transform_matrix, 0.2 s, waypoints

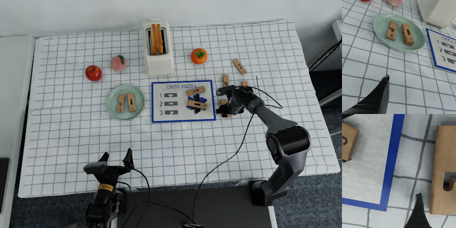R 341 -216 19, 0 -1 -100, 18 -98 1, 46. L 167 266 133, 89 -16 -43, 1 -93 37, 100. Camera 42 58 974, 31 -1 -95, -6 -100 -1
right matrix: 0.983 0.183 0.003 0.341 0.183 -0.983 -0.006 -0.216 0.002 0.007 -1.000 0.019; gripper: 0.046
left matrix: 0.458 0.012 0.889 0.167 0.335 -0.929 -0.161 0.266 0.823 0.371 -0.429 0.133; gripper: 0.100

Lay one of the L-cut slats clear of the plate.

right matrix: 0.983 0.181 0.014 0.341 0.181 -0.983 -0.005 -0.216 0.013 0.007 -1.000 0.014
